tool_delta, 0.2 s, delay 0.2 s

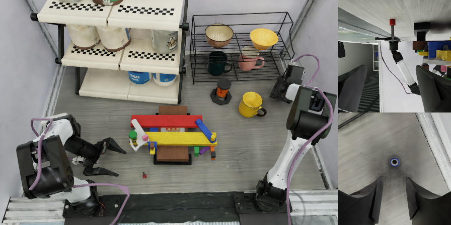R 494 932 666, 30 74 60, 90 -1 -44, 36. L -197 854 321, 68 71 -16, 24 -1 97, 80. Camera 953, -1 85 53, 100 1 0

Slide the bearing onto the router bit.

R520501512500506501501 L500500500500500500501
